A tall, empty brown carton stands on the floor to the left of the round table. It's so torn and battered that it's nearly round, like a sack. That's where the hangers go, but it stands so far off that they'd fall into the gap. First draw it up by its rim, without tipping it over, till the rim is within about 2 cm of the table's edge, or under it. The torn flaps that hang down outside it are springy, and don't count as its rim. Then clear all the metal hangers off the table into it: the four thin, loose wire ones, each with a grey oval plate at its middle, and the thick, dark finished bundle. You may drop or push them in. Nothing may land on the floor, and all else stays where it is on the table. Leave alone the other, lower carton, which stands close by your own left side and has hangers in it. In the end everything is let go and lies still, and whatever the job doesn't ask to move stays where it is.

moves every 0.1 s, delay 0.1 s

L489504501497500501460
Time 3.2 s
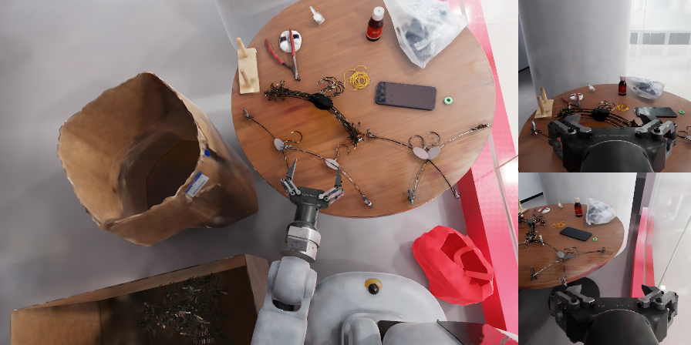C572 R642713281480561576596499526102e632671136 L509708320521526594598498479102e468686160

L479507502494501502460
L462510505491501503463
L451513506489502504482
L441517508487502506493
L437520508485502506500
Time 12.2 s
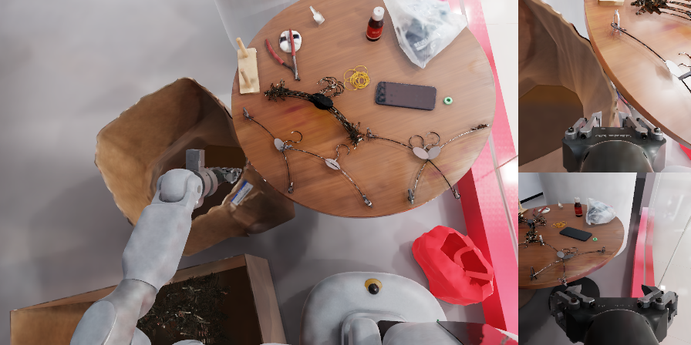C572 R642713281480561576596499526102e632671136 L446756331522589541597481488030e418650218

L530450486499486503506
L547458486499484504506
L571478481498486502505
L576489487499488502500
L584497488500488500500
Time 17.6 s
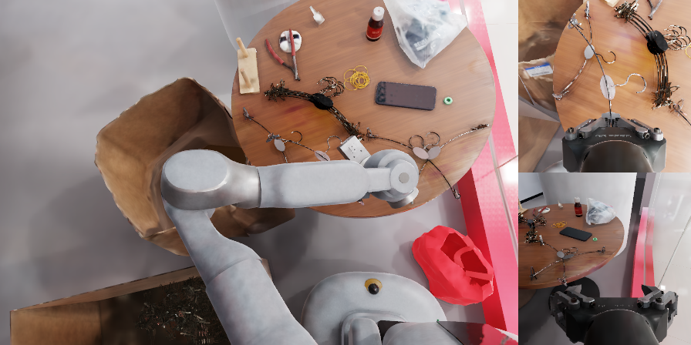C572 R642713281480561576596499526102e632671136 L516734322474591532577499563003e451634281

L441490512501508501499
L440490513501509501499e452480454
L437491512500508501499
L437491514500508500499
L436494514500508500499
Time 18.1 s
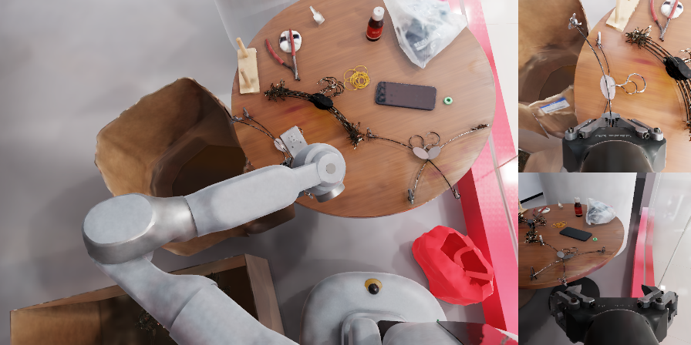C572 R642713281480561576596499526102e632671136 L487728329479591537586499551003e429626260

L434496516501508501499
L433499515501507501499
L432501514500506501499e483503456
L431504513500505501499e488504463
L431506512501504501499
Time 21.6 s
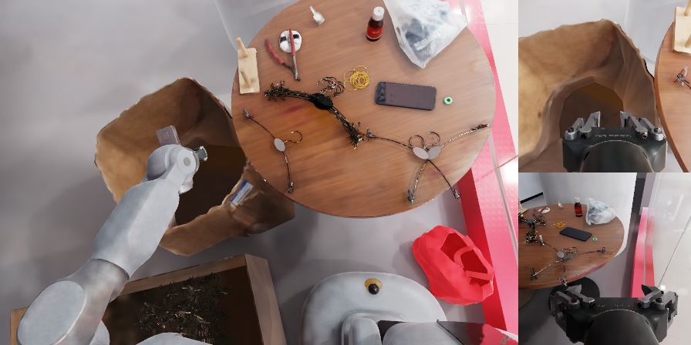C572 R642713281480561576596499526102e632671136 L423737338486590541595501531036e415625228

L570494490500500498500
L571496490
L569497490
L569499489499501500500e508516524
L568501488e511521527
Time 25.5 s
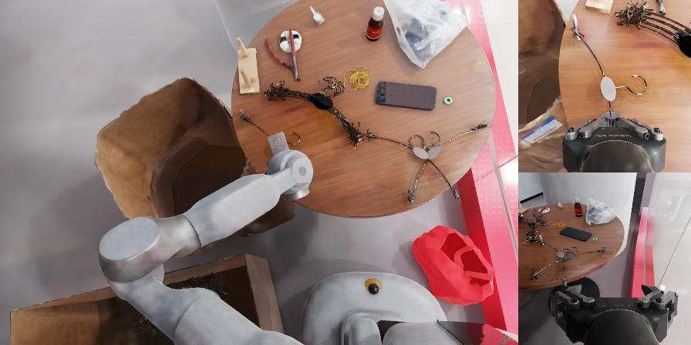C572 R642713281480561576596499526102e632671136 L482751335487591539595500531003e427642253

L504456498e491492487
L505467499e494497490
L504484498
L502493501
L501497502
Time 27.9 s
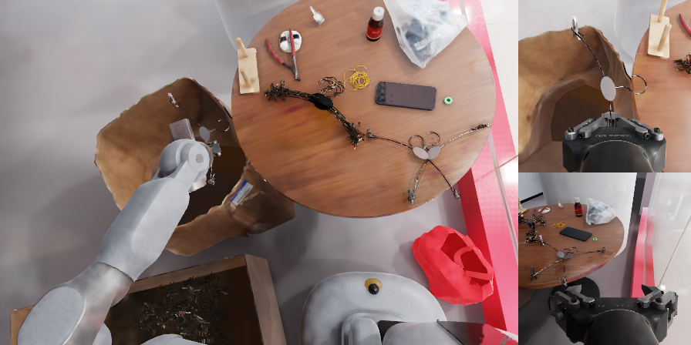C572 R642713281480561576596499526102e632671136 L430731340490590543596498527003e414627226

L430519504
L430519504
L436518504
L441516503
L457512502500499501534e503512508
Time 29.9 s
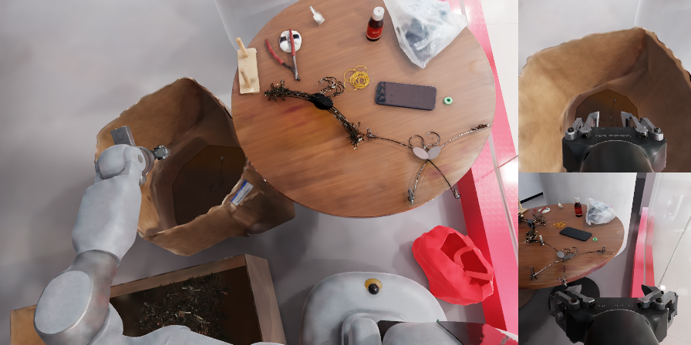C572 R642713281480561576596499526102e632671136 L391742343486590542595501530043e416632231

L561486507500496499500
L572484509501496498500
L575484509501496499500
L577484508500496499500
L578484509500496498500
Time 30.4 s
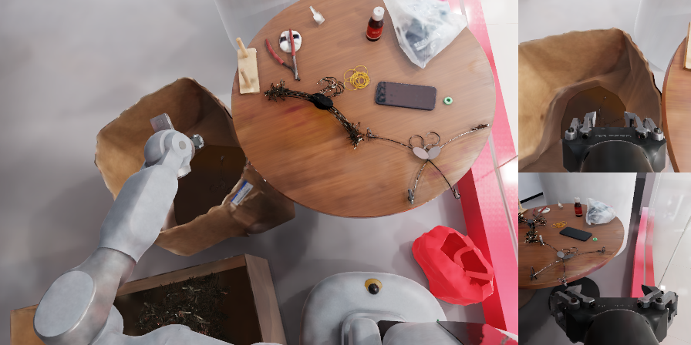C572 R642713281480561576596499526102e632671136 L419736346482590539592501540050e416632232

L576485508501496499500
L575487508501495499500
L575489507500495499500
L574490507500495499500e522527534
L574492507500495499500e527530536
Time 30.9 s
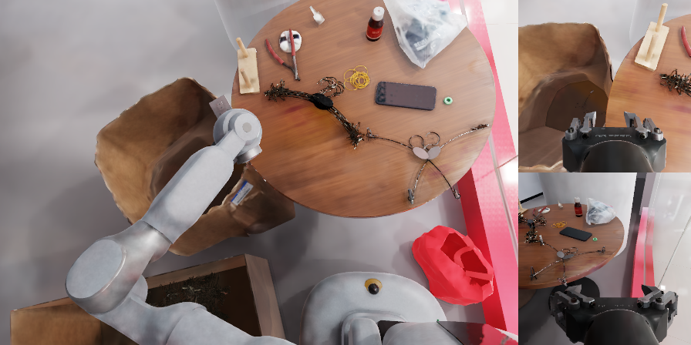C572 R642713281480561576596499526102e632671136 L455730350478590537587500549050e423639246

L574495505500495498500
L572496505500494499500
L571497506500494499500
L571499507500494499500
L567501507499493500500
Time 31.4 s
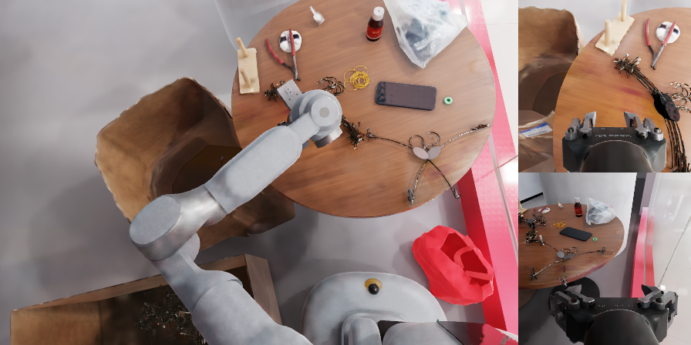C572 R642713281480561576596499526102e632671136 L492728354476591535581499558050e441651267

L568501507499493500500e552483548
L566500508500494500500
L553509512500495501500
L542520512499495501500e549496523
L517525511499495501500e529495513
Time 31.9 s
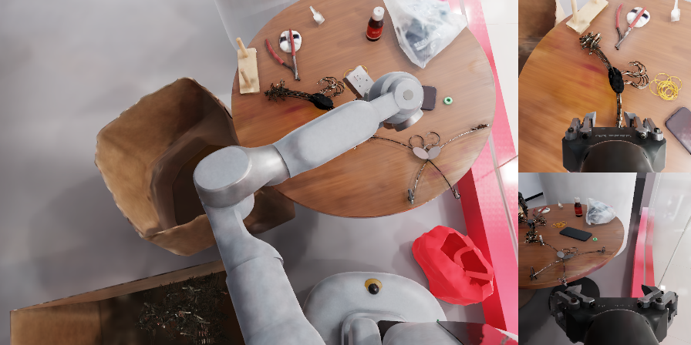C572 R642713281480561576596499526102e632671136 L525730358474591532576499566050e466649286

L499522512
L491514506
L497506500
hold
hold
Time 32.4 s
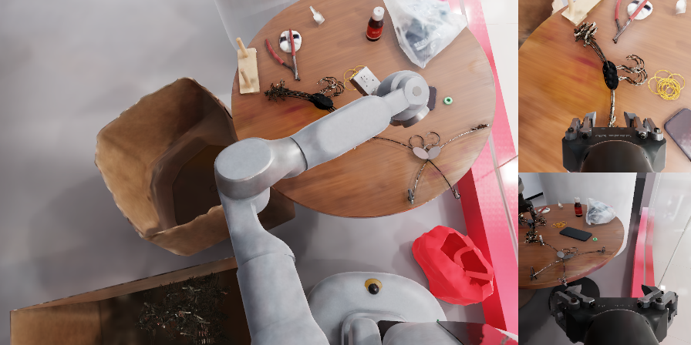C572 R642713281480561576596499526102e632671136 L527737361472591530573500568050e473649289

hold
L497502508500498500500
L493505516500496500500
L490515517500497500500
L488525513e505501501
L487531509e505503500
L486529510
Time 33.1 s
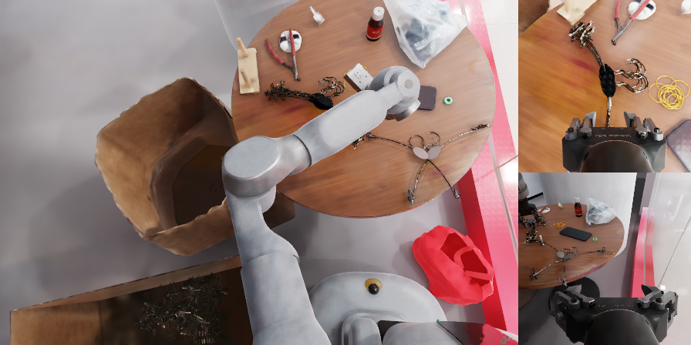C572 R642713281480561576596499526102e632671136 L524744367472591530572499570050e476650290

L490524508
L491521505
L495511504500499500460
L497504501500499500460
L500500500500500500461
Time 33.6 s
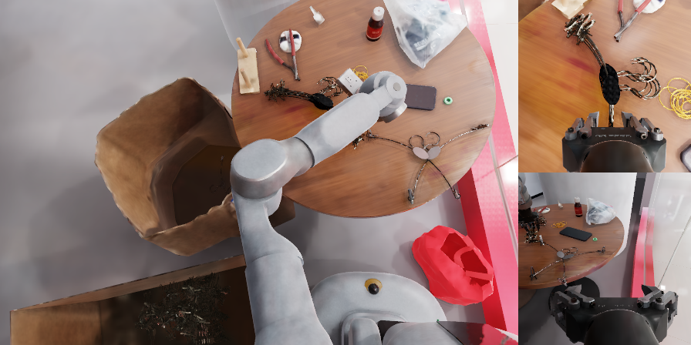C572 R642713281480561576596499526102e632671136 L520754370471591530571500570030e478653289

L500500500500500500480
L500500500500500500492
L500500500500500500492
L500500500500500500492
L500488498
L500475496
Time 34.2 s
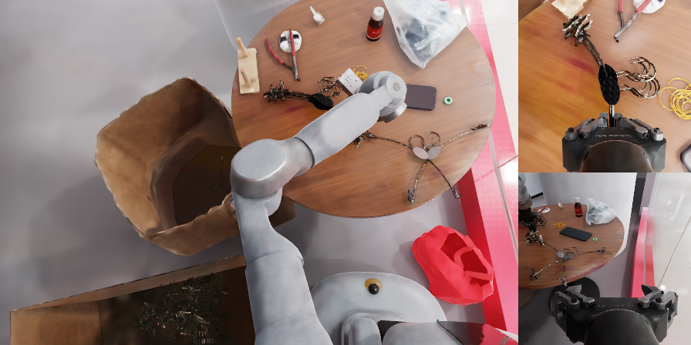C572 R642713281480561576596499526102e632671136 L520753370471591529571500570009e478652289

L500458497
L501449496
L502456497
L503468498
L501484498
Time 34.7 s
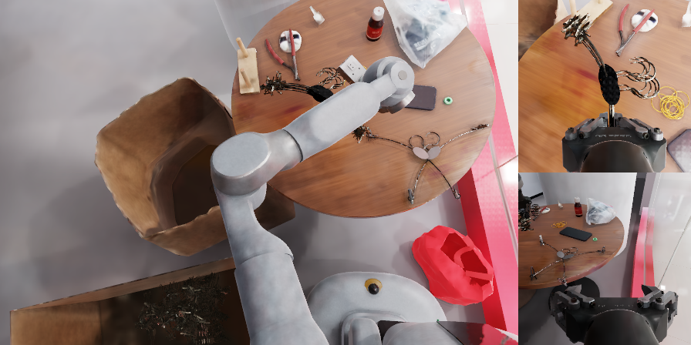C572 R642713281480561576596499526102e632671136 L520735367471591529571500570009e472645290

L500493500
L499497501
L499498501
L499498501
L499498501
L499498501
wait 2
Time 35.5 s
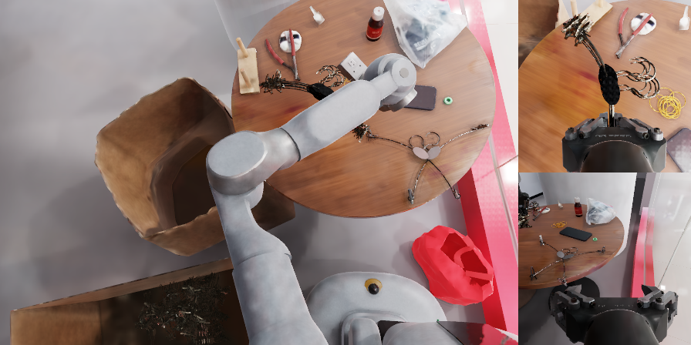C572 R642713281480561576596499526102e632671136 L520733367471591530571500570009e470643290

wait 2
L490499496500502500492
L479498492500503500492
L462497486500506500492
L454496481501509500492
L445496476501510501492
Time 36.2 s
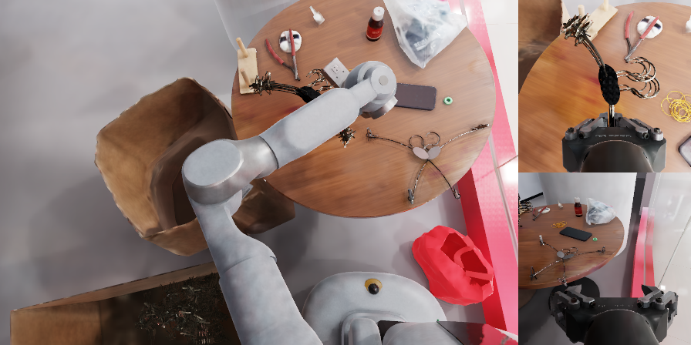C572 R642713281480561576596499526102e632671136 L508731364473591531575499567009e459641284

L445496474500511501492e444483462
L445496473500511500492
L443495474501511500492
L443496473500511500492
L443496473500510500492
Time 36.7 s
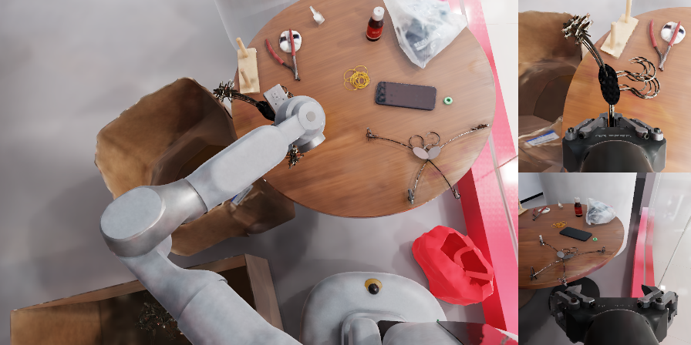C572 R642713281480561576596499526102e632671136 L478729351478590537585499552009e432633262

L442497477501509500492
L440499478500509501492
L439502482500508501492
L437505487500507500492e485495454
L434510492500505500492e490497464
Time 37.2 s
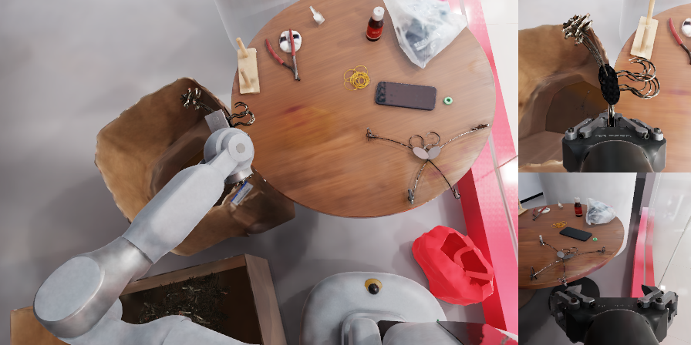C572 R642713281480561576596499526102e632671136 L449728341485590541593499537009e417627236

L431512496500503501492
L431515501
L430518503499501500492
L429520503
L427520503500500501492
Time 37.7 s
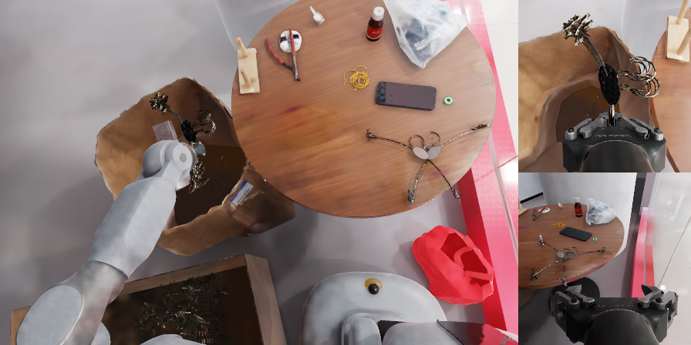C572 R642713281480561576596499526102e632671136 L418734341488590543595498530009e415626226

L435518504
L442517503499500501492
L456512502499500501540
L466509500499500501540
L483506498499500500535
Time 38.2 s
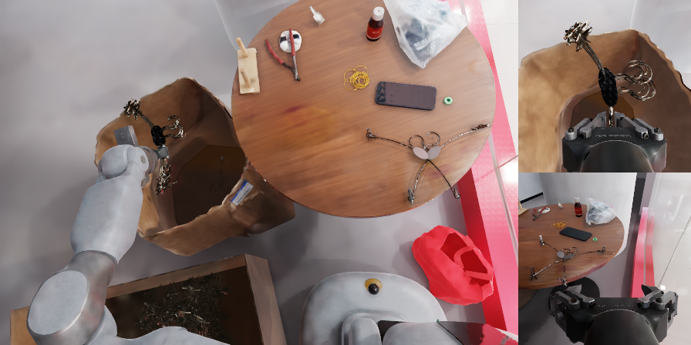C572 R642713281480561576596499526102e632671136 L392741344488589543596499528025e416628230

L494506496499499500516
L500505496
L501504497
L501504497
L501504497
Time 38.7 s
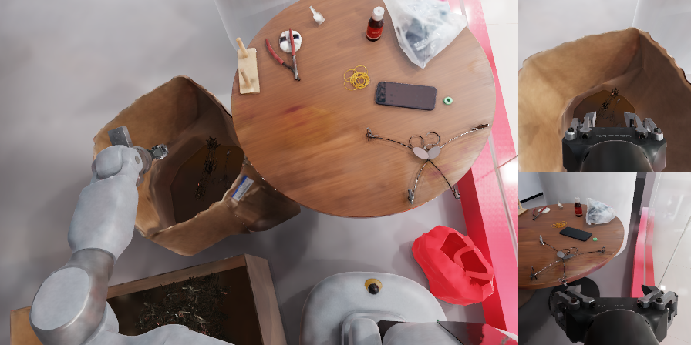C572 R642713281480561576596499526102e632671136 L388741344488589543596499528050e416629231

L501503497
L501502499
hold
hold
hold
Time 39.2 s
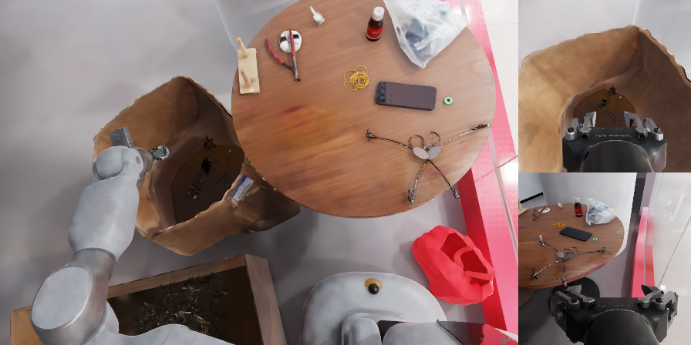C572 R642713281480561576596499526102e632671136 L389742343488590543596499528050e416629231

hold
L512499498500500500478
L523498496500499499478
L544496495500498498484
L557493494500498498500
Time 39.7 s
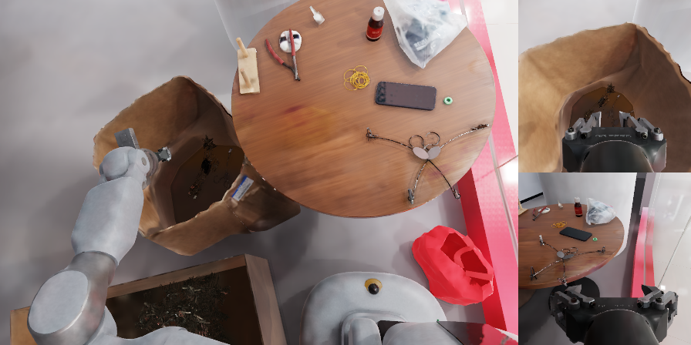C572 R642713281480561576596499526102e632671136 L394742341488590542595499530031e415628230

L571492494501499497500
L573492493501498496500
L574493492500498496500
L573492492501498497500
L574491492501498497500
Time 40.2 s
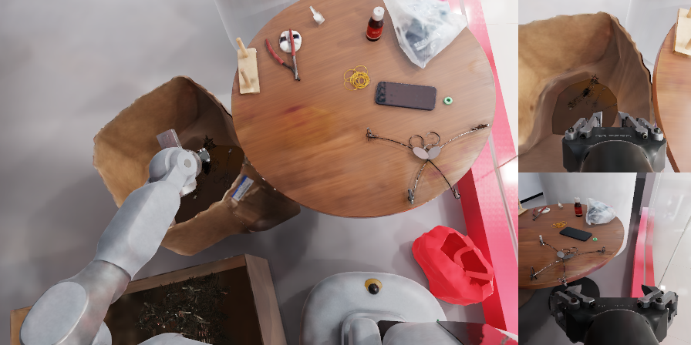C572 R642713281480561576596499526102e632671136 L425740337489590541593495537029e415627227

L576492492500499496500
L575492493500499496500
L572492492501498497500
L572493491501498497500e507519519
L573494490500498496500e510524522
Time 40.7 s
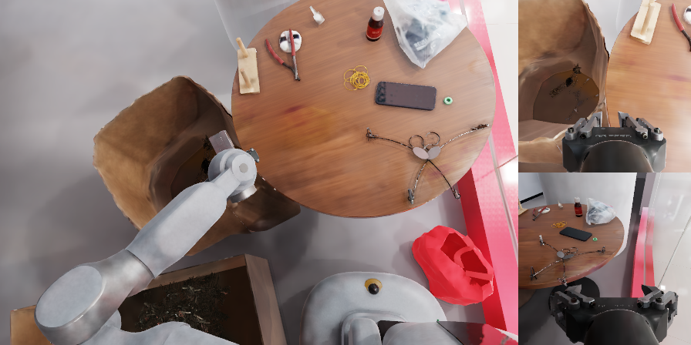C572 R642713281480561576596499526102e632671136 L460737333491591541590490542029e417630234

L573495490500498496500
L571495490501498497500
L571496489500497497500
L571497489500497496500
L570496491500497496500e531532535
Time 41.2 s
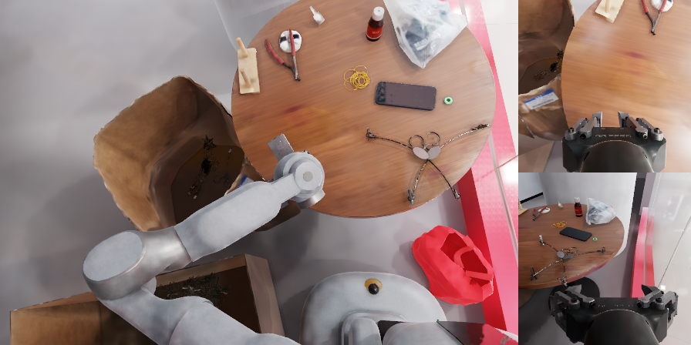C572 R642713281480561576596499526102e632671136 L495735329493591540587485548029e426643250

L568497491500497497500e536532535
L569498491500497497500
L568498491501497497500
L566499492501497497500
L566500492500497497500
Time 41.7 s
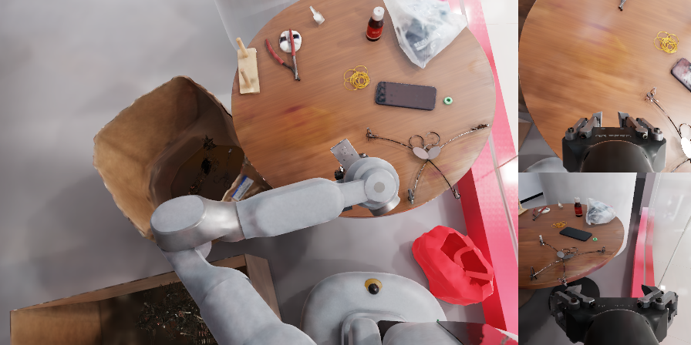C572 R642713281480561576596499526102e632671136 L530735324496591540583480553029e446657269

L565500493500496497500
L566500493500496498500e560501533
L565501493500496498500e562490534
L564500495501496498500
L561504496501496498500
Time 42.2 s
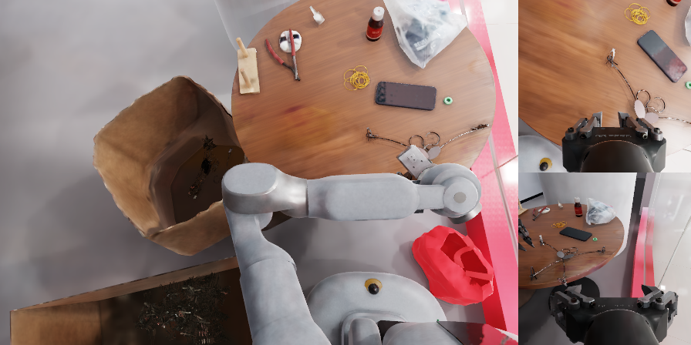C572 R642713281480561576596499526102e632671136 L565735319499592540578476558029e475661284

L561508497500496498500
L543521505500497499500
L528533512
L509533514500498500500
L503525512
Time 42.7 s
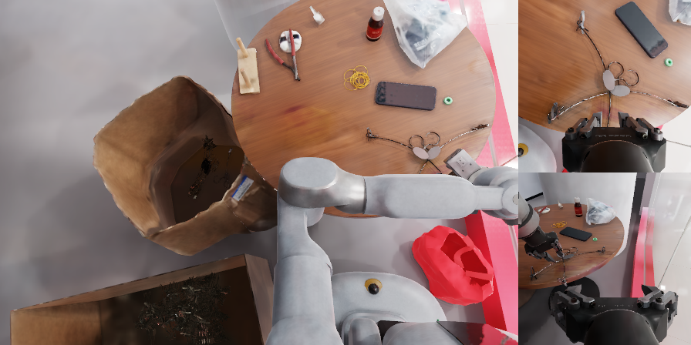C572 R642713281480561576596499526102e632671136 L589744320500592540575473560029e498665287

L498513508
L499504503
L501499501
hold
L499509504500503500500
L498519506500506500500
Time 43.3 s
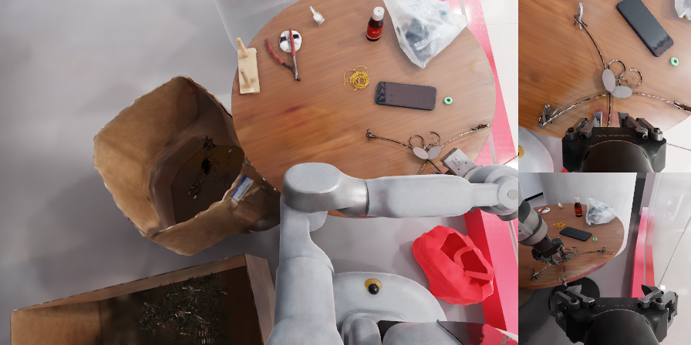C572 R642713281480561576596499526102e632671136 L589749322501592540575473560029e499668285

L494520506499503501500
L495515506
L498506505500500500472
L498504501500500500472
L497503500500500501482
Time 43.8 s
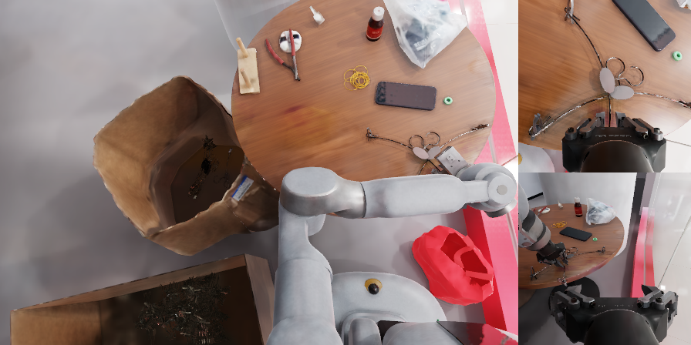C572 R642713281480561576596499526102e632671136 L589755325502592540578473557011e498670283

L498501501
L498501501
L498500500
L496488499
L495477497
L497460496e489488507
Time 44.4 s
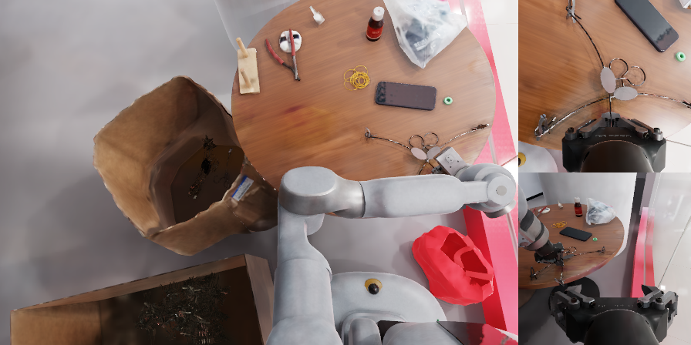C572 R642713281480561576596499526102e632671136 L587753324501592539578475557002e497669284

L497451494e489484509
L499457495
L500468497
L499484497
L501493500
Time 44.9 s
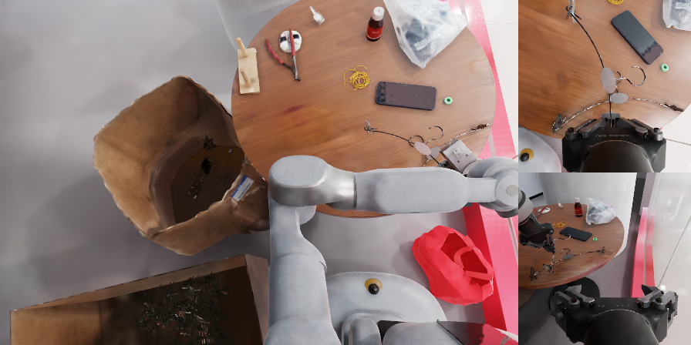C572 R642713281480561576596499526102e632671136 L585736322501592540578475557002e493663288

hold
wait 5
L488497502
L476496503500502501499
L458495506500503502499
L449493506501504502499
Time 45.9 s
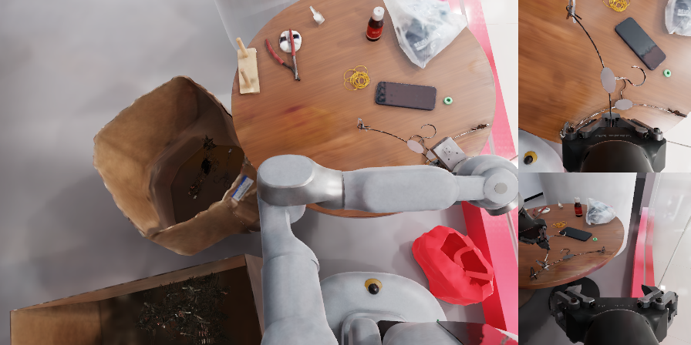C572 R642713281480561576596499526102e632671136 L578735323501592539579475556002e486661287

L439492508501504503499e443479493
L437491506500505503499e443475490
L434491508501505504499
L434493507501504504499
L436493506500504503499
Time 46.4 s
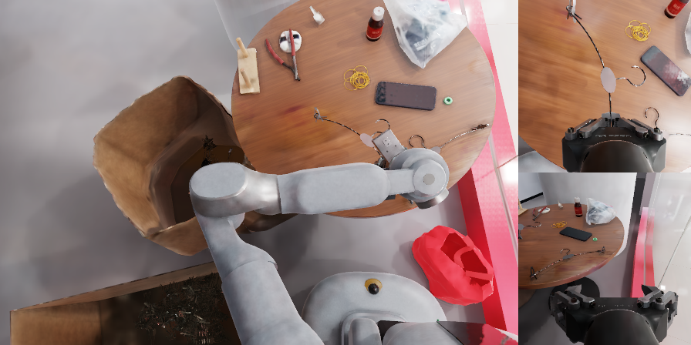C572 R642713281480561576596499526102e632671136 L546731327498591540584479550002e458652280

L435493507500504503499
L434494508500504504499
L435495507500504504499
L434495508500504503499
L433496507500504503499
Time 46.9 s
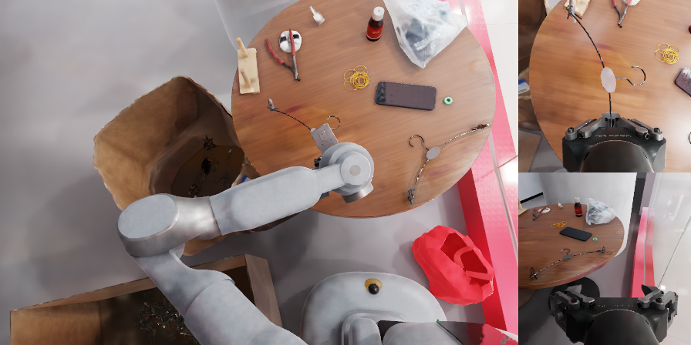C572 R642713281480561576596499526102e632671136 L512728331496591540589485544003e434642263

L432497508501503504499
L432498508501503504499
L432499508500503504499
L430499509500502504499
L430500510500502503499
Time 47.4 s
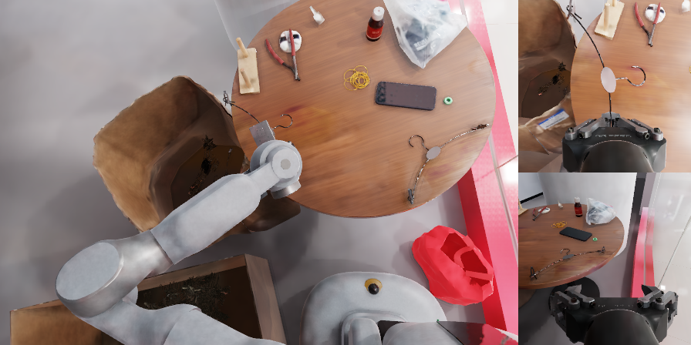C572 R642713281480561576596499526102e632671136 L479727334493591541592490537003e420632242

L428501509500502503499
L427504509500502504499
L428507508500502504499
L428511507500501503499
L427514506499501503499
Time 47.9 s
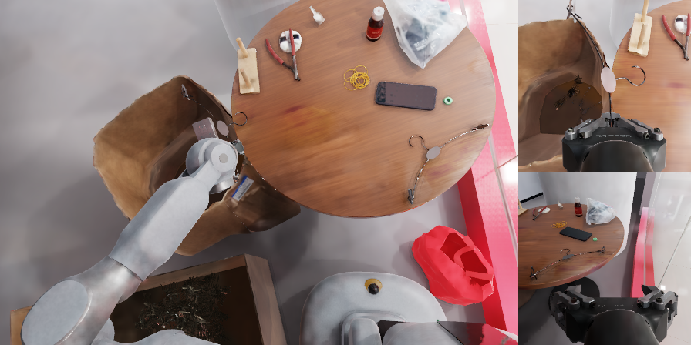C572 R642713281480561576596499526102e632671136 L446728339491590543595494531003e415627228

L427517505
L426518506500500502499
L425520504
L426520503499499503499
L433519504499500503499
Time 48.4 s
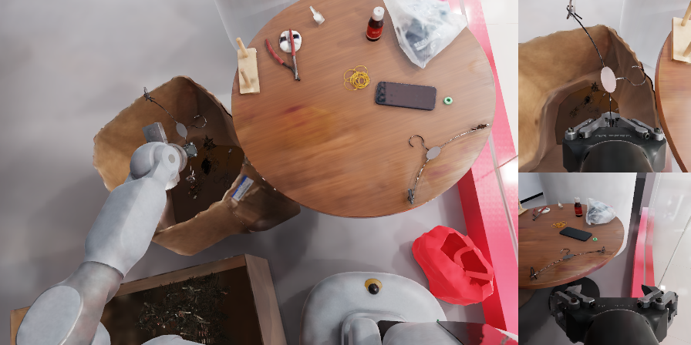C572 R642713281480561576596499526102e632671136 L412736342490590543596497528003e414627226

L439517504e503514511
L452513501499499502535e503513508
L465508500500498501535
L484504500500499500527
L492502499499500501509
